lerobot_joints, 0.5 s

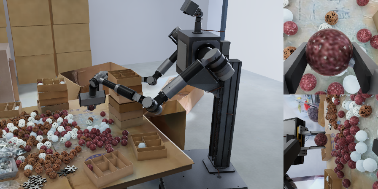R joints 134 -95 -60 -51 52 91 -10, 668 -161 183, 31 91 -26, 6 -29 -96, 70. L joints -139 -89 140 -65 -61 67 36, 664 26 162, 12 -63 -77, -98 -21 3, 36. Camera 531 1773 881, -10 -93 -34, -99 11 0
{"right_j1.pos": 133.7, "right_j2.pos": -94.6, "right_j3.pos": -59.6, "right_j4.pos": -51.2, "right_j5.pos": 51.5, "right_j6.pos": 91.0, "right_j7.pos": -9.5, "right_grip.pos": 86, "left_j1.pos": -139.2, "left_j2.pos": -88.9, "left_j3.pos": 140.2, "left_j4.pos": -65.1, "left_j5.pos": -60.6, "left_j6.pos": 66.7, "left_j7.pos": 35.9, "left_grip.pos": 44}

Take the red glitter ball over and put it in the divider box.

{"right_j1.pos": 140.5, "right_j2.pos": -86.1, "right_j3.pos": -67.5, "right_j4.pos": -48.9, "right_j5.pos": 47.0, "right_j6.pos": 100.7, "right_j7.pos": -14.0, "right_grip.pos": 85, "left_j1.pos": -137.7, "left_j2.pos": -77.4, "left_j3.pos": 147.0, "left_j4.pos": -86.2, "left_j5.pos": -53.6, "left_j6.pos": 87.1, "left_j7.pos": 16.3, "left_grip.pos": 39}
